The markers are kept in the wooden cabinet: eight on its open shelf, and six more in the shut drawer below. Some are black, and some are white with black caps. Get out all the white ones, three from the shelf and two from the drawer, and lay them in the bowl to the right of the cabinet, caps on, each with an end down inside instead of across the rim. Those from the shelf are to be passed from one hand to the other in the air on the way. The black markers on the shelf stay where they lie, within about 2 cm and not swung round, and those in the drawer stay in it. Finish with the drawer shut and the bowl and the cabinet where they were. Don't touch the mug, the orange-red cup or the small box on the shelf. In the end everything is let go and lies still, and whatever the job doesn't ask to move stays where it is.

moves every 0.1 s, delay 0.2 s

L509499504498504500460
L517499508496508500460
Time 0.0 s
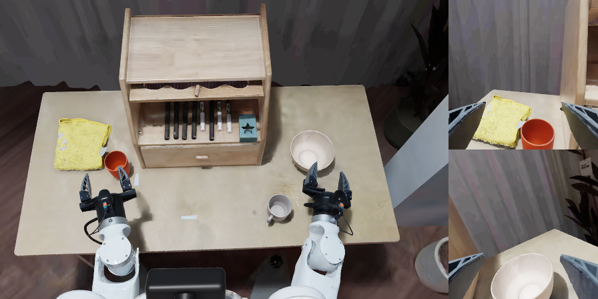C564 R579777367517507598592534481082e541771229 L417769360470512595595504529083e436769221

L529495513494513499460
L538495517492517499471
L545491520491520499484
L548492522490522499495
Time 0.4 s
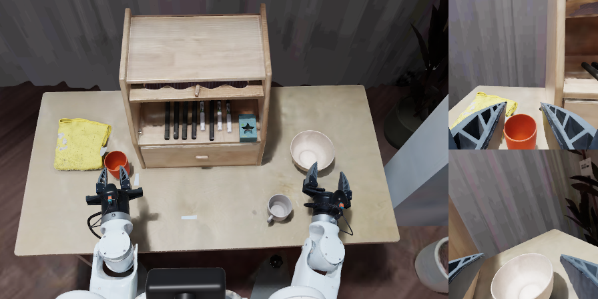C564 R579777367517507598592534481082e541771229 L426770364484521597599505515031e433770225

L551490524490519499500
L553494525489516499500
L557495526489509499500
L556497527490503500500
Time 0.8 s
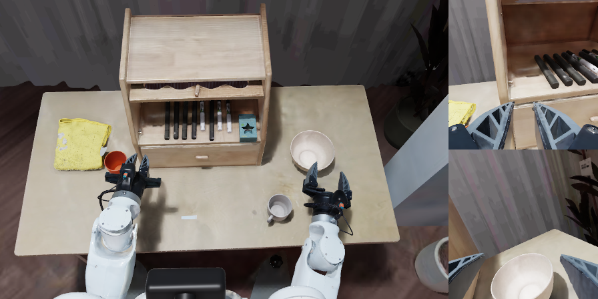C564 R579777367517507598592534481082e541771229 L449768374515539591599502483021e428774244

L559498526491496500500
L556502524489489501500e498485573
L554505523488485504500e528483565
L559506523487484504500e555480556
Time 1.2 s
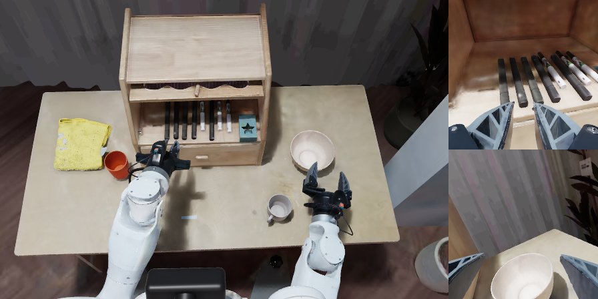C564 R579777367517507598592534481082e541771229 L467766384514547587599497486021e435773266

L551504517490488504500e553480542
L536501511495494503500e534484525
L512503506498497502500
L503501502
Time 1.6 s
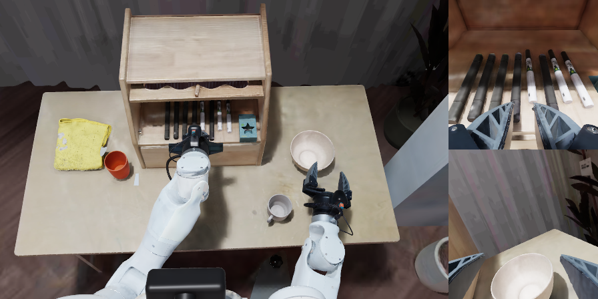C564 R579777367517507598592534481082e541771229 L485768391498558581600500503021e446768281

hold
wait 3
L501507509498500500500
L501513517497500500500
L500516521
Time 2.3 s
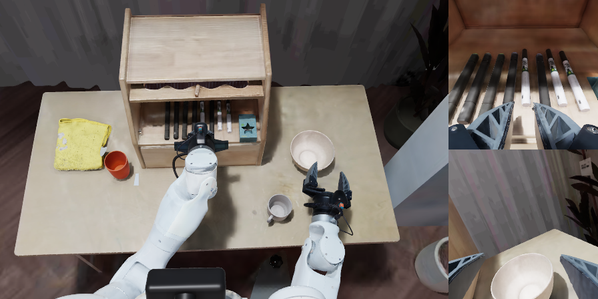C564 R579777367517507598592534481082e541771229 L486769393497559580600500503021e448766284

L499516521498499500500e486490521
L498515517e484491520
L498511515
L501507508
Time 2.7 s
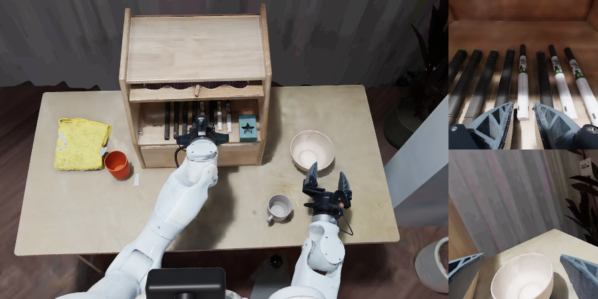C564 R579777367517507598592534481082e541771229 L485775401497562579600500505021e446764290

L499503503
hold
hold
hold
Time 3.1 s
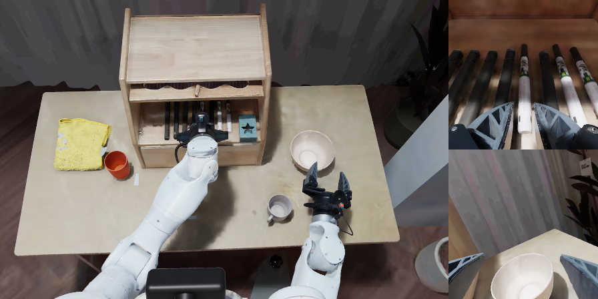C564 R579777367517507598592534481082e541771229 L486777403497562578600500504021e444762293

hold
R500500500500500500460 L500500500500500500479
R500500500500500500460 L500500500500500500479
R500500500500500500464 L500500500500500500488
R500500500500500500483 L500500500500500500488
R500500500500500500494 L500500500500500500488
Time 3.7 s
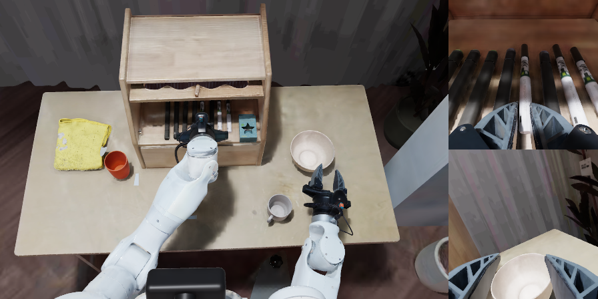C564 R579777367517507598592534481043e541771229 L486777403497562579600500504013e444762293

hold
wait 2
L500490497
L500481493
R488496502498497502500 L502473479504502499490
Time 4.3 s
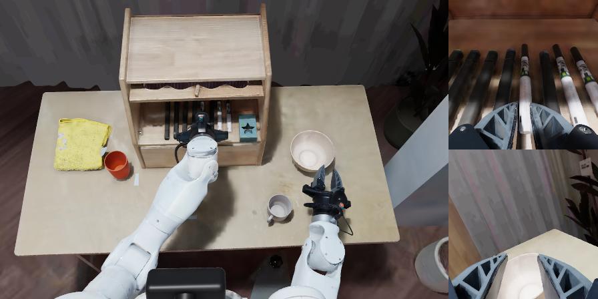C564 R579777367517507598592534481032e541771229 L485776403496562578600501504013e443763292

R477492504496495504500 L502472467507503499490e483513483
R460484507494491507500 L503479453511506496490e464520472
R447480509492488509500 L506484445514510493490
R439474509492486510500 L510493448511513487490
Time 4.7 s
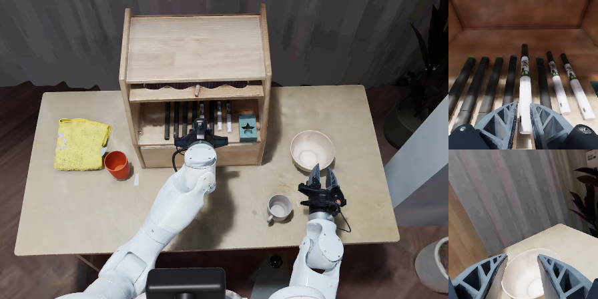C564 R570776368510515598591539485032e540771230 L486766391501554584600498500013e437766285

R436473508491485511500 L513493456508515482490
R435472506491485512500 L510495465506515482490
R434471505492486512500 L511496469505515481490
R434472503492486511500e481506535 L508497476503512483490
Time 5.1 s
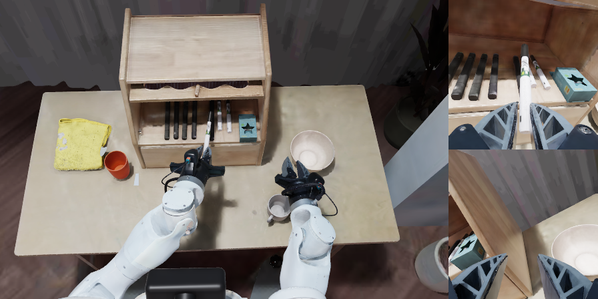C564 R544768370485531594585552496032e538773237 L491764373529539587595478478013e419771270

R433473501492485512500e510504532 L506499479502511485490
R434475499492485511500 L504498485502508489490
R434478498490485510500 L502500490501505493490
R444487509494489507500e509499537 L502498495501502496490
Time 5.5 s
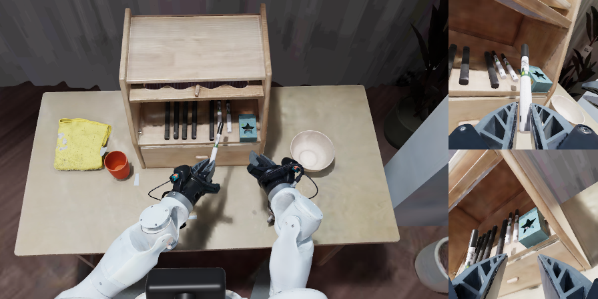C564 R517759369461539583575566504032e535775251 L494764364550527582584460463013e407769261

R457498521497493504500e511497531
R472509520498496501500
R483509519
R492506510e513498508
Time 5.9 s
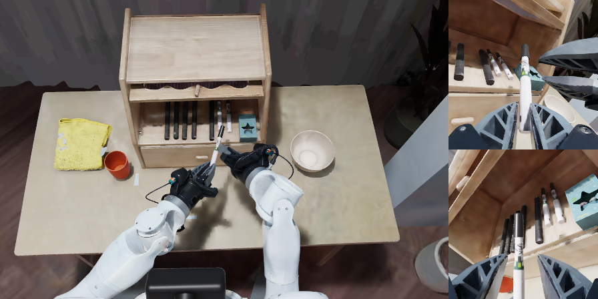C564 R500757373449541576569572507032e539775262 L494764363552524582581457461013e405769259

R497502503e513498504
hold
hold
hold
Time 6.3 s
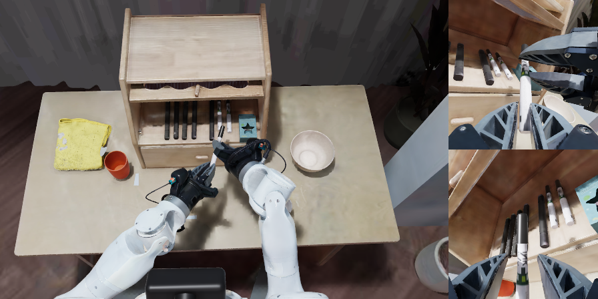C564 R497759377449541575569572507032e542774265 L495763363552524582581457461013e405769259

hold
R500500500500500500468
R500500500500500500468
R500500500500500500482
R500500500500500500486
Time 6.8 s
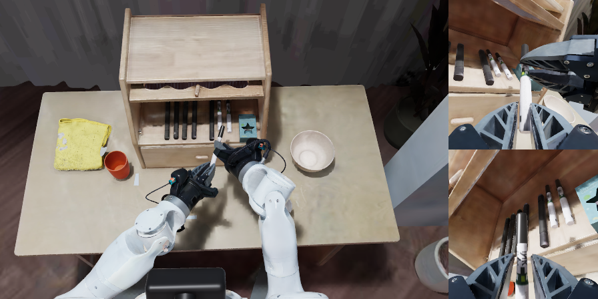C564 R497759377449541575569572508014e542774265 L495763363552524582581457461013e405769259

R500500500500500500486
R500500500500500500486
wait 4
L500500500500500500514
L500500500500500500508
L500500500500500500505
hold
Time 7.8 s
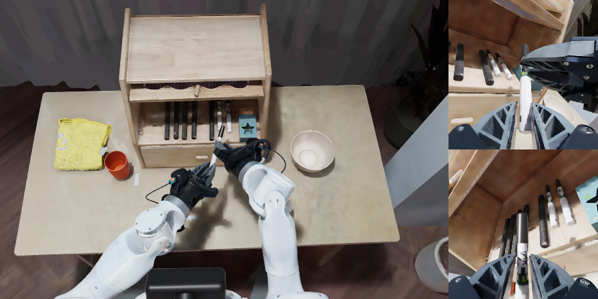C564 R497759377449541575569572508014e542774265 L495763363552524582581457461018e405769259

hold
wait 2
L493492495
L486484490500500501500
R510501498501501496490e527496499 L493490503500499509500
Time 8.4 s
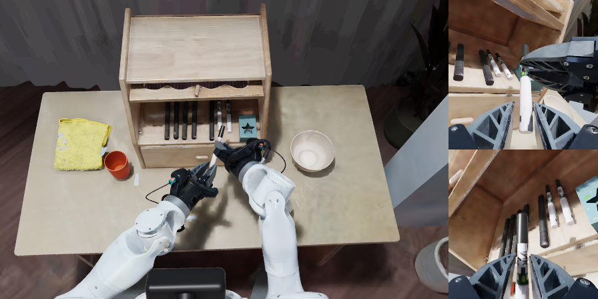C564 R497759377449541575569572508014e544774265 L494762362552524582581457461021e405768260

R521502495502501493490e541494495 L504500518500499516500
R538504492504502487490 L512506526500499517500
R548505490505503484490 L513511527499498517500
R557509493506504481490e553481478 L514512528498497516500
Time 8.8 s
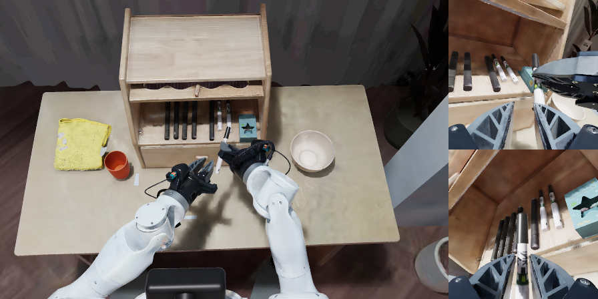C564 R505759376454543578576565508014e555771263 L493761367545534582588472463021e408768267

R561513497506505479490e558475477 L514512529499496516500
R564517500505505478490 L511512530497493515500
R561517502505504480490 L510513529495491513500
R561521509504504481490 L507510527495488509500
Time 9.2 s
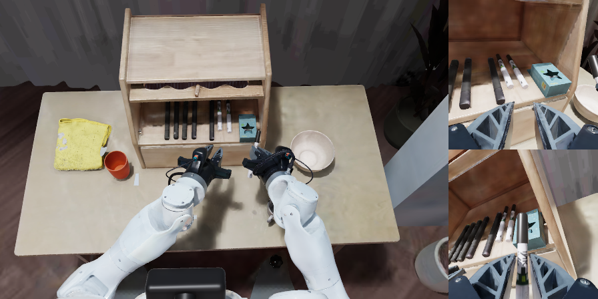C564 R529763375473546585592539508014e573764255 L498765379530545584595492470021e422768280

R558525514503504483490 L502509524494486506500e535490522
R554528522501503486490 L500507521493485503500e532488520
R550531527500503488490 L498505520494485502500
R545530534499502490490 L499505515495488501500
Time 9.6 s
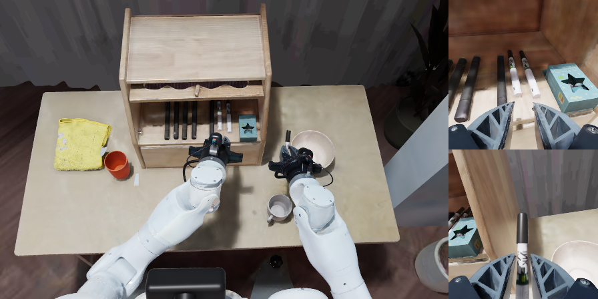C564 R552772382488545588599516505014e583756253 L499768389509554584599499490021e437765289

R540532538498501492490 L498506513496490502500
R537533539499502494490 L498504507498495501500
R534537538498502495490 L499502502
R520541528498501497490 L498502501
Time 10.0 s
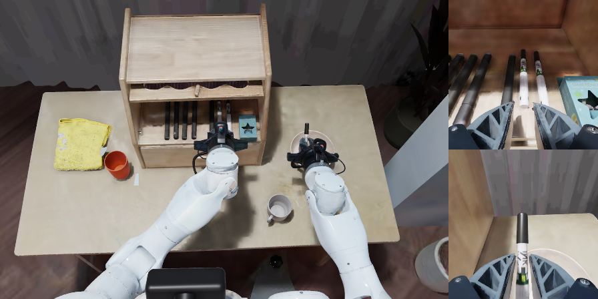C564 R567784395495546588600504503014e586754261 L499769393498558581600500502021e446762292

R509542519
R500536508
R500526503
R500511501
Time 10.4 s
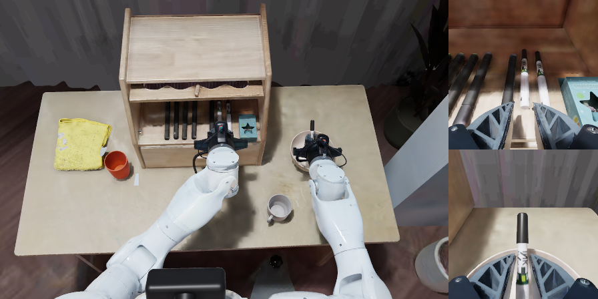C564 R574801405498548588600500502014e582755271 L499769394498558581600500503021e447761293

R499504500
hold
hold
hold
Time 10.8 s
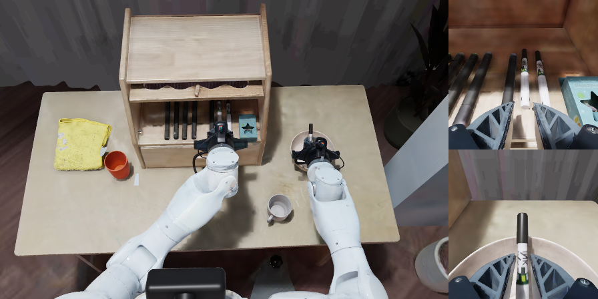C564 R574804406498548588600500502014e581756272 L499769394498559581600500503021e447761293

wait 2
R500500500500500500514 L500505507498500500500
R500500500500500500507 L500511515496500500500
R500500500500500500505 L500513518
L500514517
L499513515
L499512513
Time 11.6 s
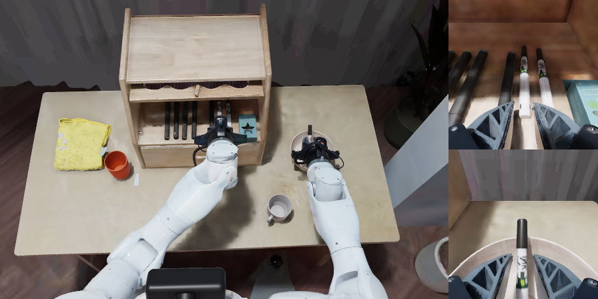C564 R574804406498548588600500502021e580756272 L499774400498561579600499503021e447759296

L500506507
L500502502e497497505
Le497498504
hold
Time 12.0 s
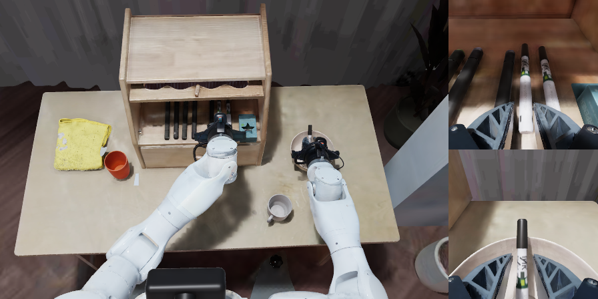C564 R574804406498548588600500502021e580756272 L499777404498562579600499503021e447757298

hold
hold
R500500500500500500510 L500500499500500501480
R500500500500500500510 L500500499500500501480
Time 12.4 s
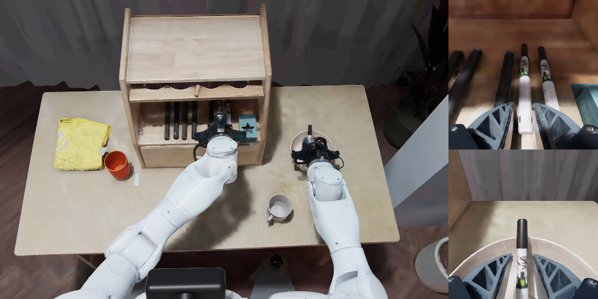C564 R574804406498548588600500502021e580756272 L499777404498561579600499503021e446757299

R500500500500500500506 L500500500499501500488
L500500500499501500488
L500500500500500500488
hold
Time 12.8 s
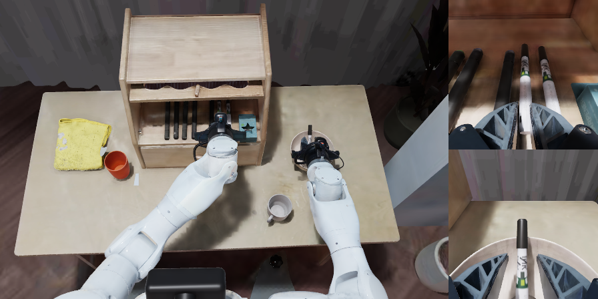C564 R574804406498548588600500502031e581756272 L499777404498562579600500503013e446756299

R500489496 L500490496
R500478491 L500481493
R497463482500499501500 L503472480504502499490
R491454475500499503500 L502471468507503499490
R477454468499498508500 L502479453511506496490
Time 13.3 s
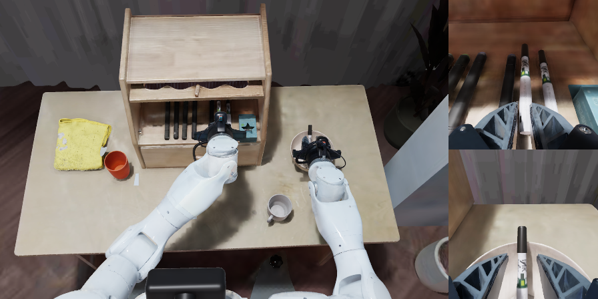C564 R574796402497549587600502502031e583754267 L498771400498560580600501502013e444759296

R464461462498497513500 L501485445513508493490
R458465459497497514500 L499492448510512487490
R458467460497497515500e491510471 L498492456508515482490
R453468464497496516500e486514478 L492494465507515480490
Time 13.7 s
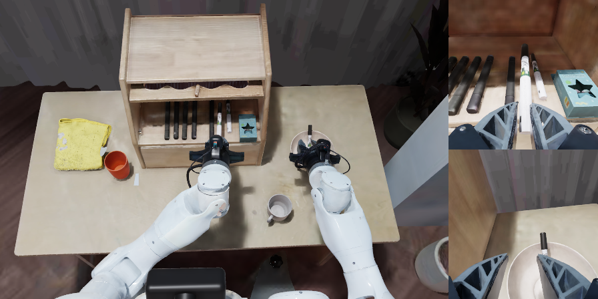C564 R562780387487551585598518504031e586753257 L499765380513547587599491490013e431767284

R451469467497497517500 L493495470505515480490
R445470474498497517500 L491496476503512483490
R441472480498497517500e487511503 L492496479503510486490
R437474488497496517500e490509514 L494497485502508490490
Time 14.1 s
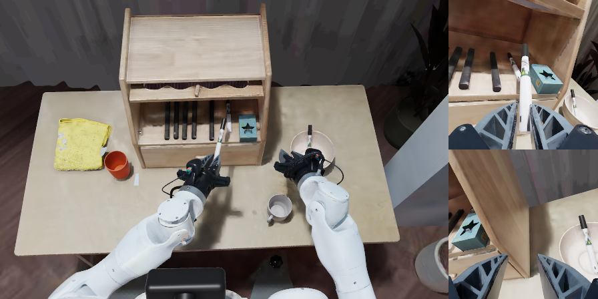C564 R544769375473550582592539507031e582758251 L497764369539534585590469471013e411768271

R436477493497496516500 L495499490501505493490
R434478496498496516500 L498498496501502496490e495500490
R433478497498496516500 Le501502494
R445489508498497512500 L500498500
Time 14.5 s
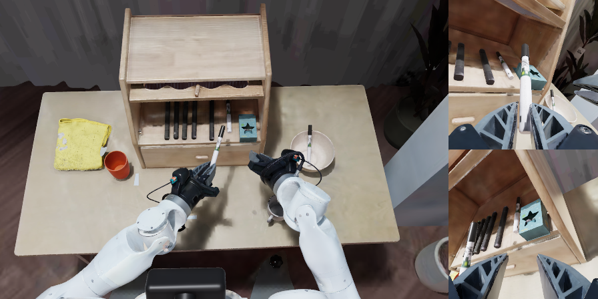C564 R520760370458546578579561507031e574763256 L495764363552526582582458461013e401766264

R455500518499498507500 L500498500
R472508520 L500498500
R482509517
R493506510
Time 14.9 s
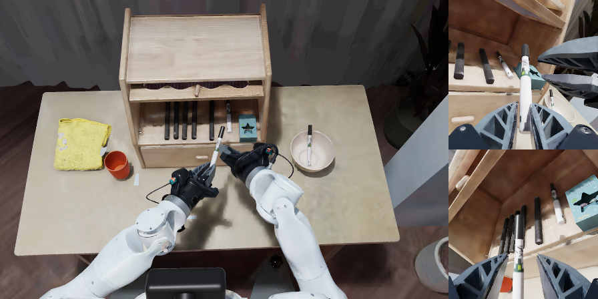C564 R498757374449541575569572507031e564768265 L495764363552525582582457461013e401766262

R497502502
hold
hold
R499500500500500500469
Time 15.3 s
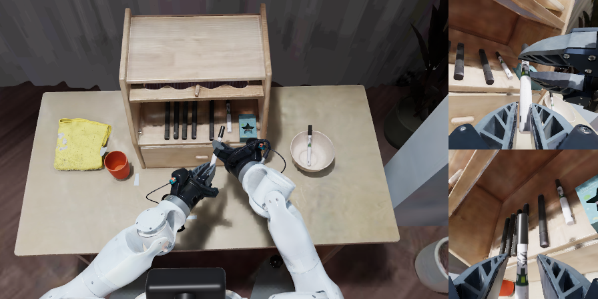C564 R497759377449541575569572507031e561769268 L495764363552525582582458461013e401766262

R499500500500500500469
R500500500500500500483
R500500500500500500486
R500500500500500500486
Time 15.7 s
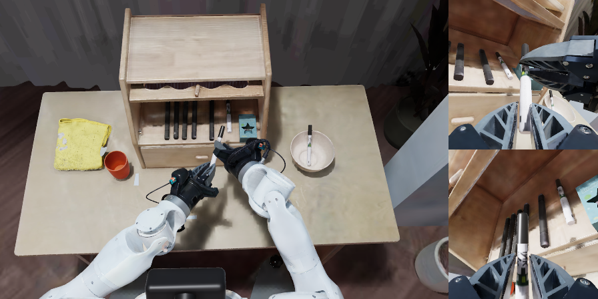C564 R496759377449541575569572508014e561769268 L495764363552525582582458461013e401766262

R500500500500500500486
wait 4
L500500500500500500514
L500500500500500500508
L500500500500500500505
hold
hold
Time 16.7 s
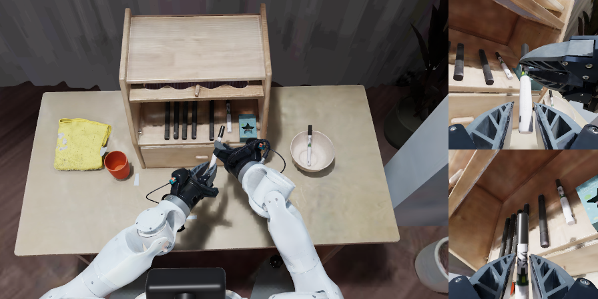C564 R496759377449541575569572508014e561769268 L495763363552525582582458461021e401766262

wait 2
L494493496
L488486491
R511501497501500496490 L496490500500499506500
R522502495502501493490 L507497511500499513500
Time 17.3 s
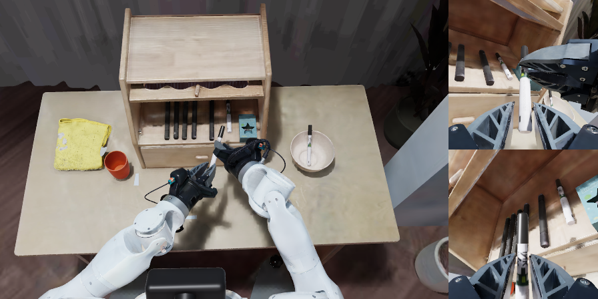C564 R496759377449541575569572508014e563768268 L492761361552525582582458461021e401766264

R540505493504503487490 L516503519500499515500
R550507491505504483490 L518509522500498515500
R558510494506504481490 L520512523499498515500
R562513497506504480490 L520512523499498515500
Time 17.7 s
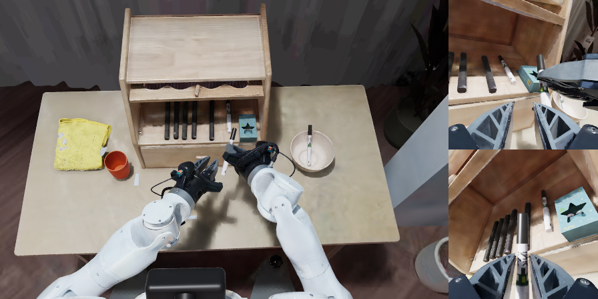C564 R511760375459545579581559508014e570765263 L497761368544535582589475463021e408767273

R564518500505505479490 L518511526499496515500
R563518502505505479490 L517513527497495515500
R562521509504505481490 L513512528495492512500
R561524514503506483490 L509511528494490509500
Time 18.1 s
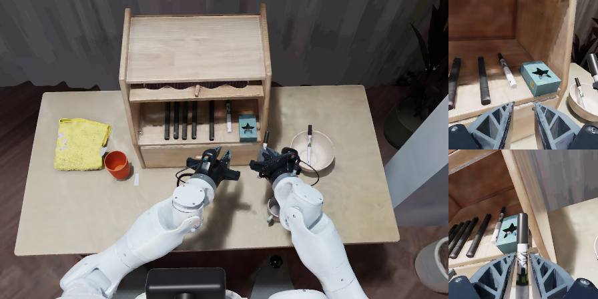C564 R536765376478545586594532508014e582758254 L505765378532546583594493468021e423766284

R557526522502506486490e508491502 L503509526493488505500
R553527527501505489490 L498507525493487503500
R550526533500506492490 L497506520494489502500e522487516
R548526537500506492490 L498506515495492502500e514487514
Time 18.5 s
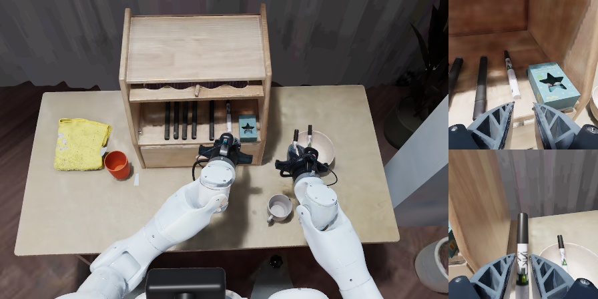C564 R559775385494544590599511502014e587752254 L507768388514555582599499484021e438763292

R543529539500505493490 L498503509498495502500
R541534537499505494490 L499502502
R526539528499504497490 L498502501
R511543519
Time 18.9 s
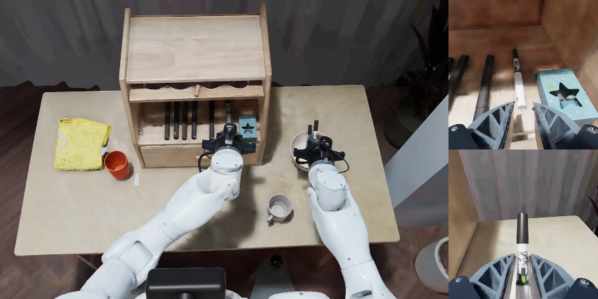C564 R577787400505544590600501494014e586753264 L507769392507559581600500491021e444760296

R501537509
R501526503 Le495498504
R501512501 Le495498504
R500505500
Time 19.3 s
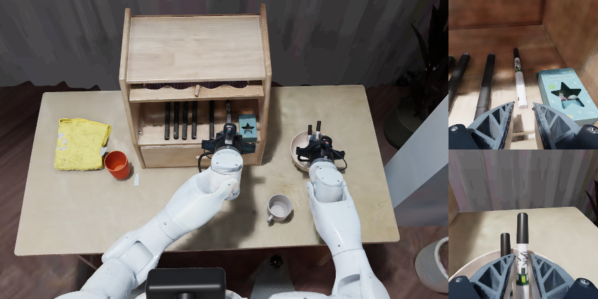C564 R579800405507544590600500492014e581756271 L507769392507559580600499492021e444760296

hold
hold
hold
hold
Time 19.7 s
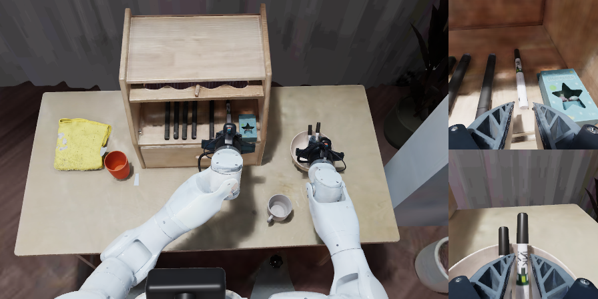C564 R579801405507544589600500492014e581756271 L506769392507559581600500492021e443759297

hold
hold
R500500500500500500514 L500505507498500500500
R500500500500500500507 L500510515497501500500
R500500500500500500505 L500512518
